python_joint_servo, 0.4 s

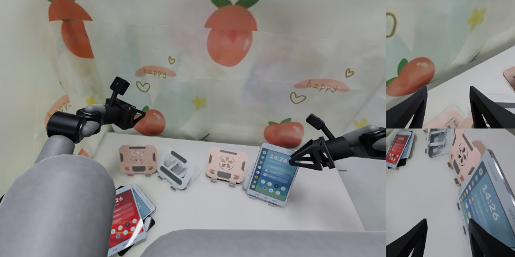R joints -65 72 -91 -91 69 6 -49, 407 -232 207, 14 75 -65, 73 -52 -45, 45. L joints 10 41 19 -126 24 43 -42, 565 261 257, 70 -51 -49, -59 -81 0, 47. Torso joints 680. Base. Camera 66 65 675, 71 1 -71, 1 -100 0
right.servo_j([-1.130, 1.249, -1.589, -1.591, 1.201, 0.108, -0.848])
right.gripper.move(0.045)
left.servo_j([0.167, 0.723, 0.328, -2.206, 0.413, 0.744, -0.732])
left.gripper.move(0.047)
torso.move(0.680)
base.move(0.000, 0.000, 0.000)

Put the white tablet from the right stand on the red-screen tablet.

right.servo_j([-1.184, 1.304, -1.589, -1.541, 1.118, 0.119, -0.958])
right.gripper.move(0.046)
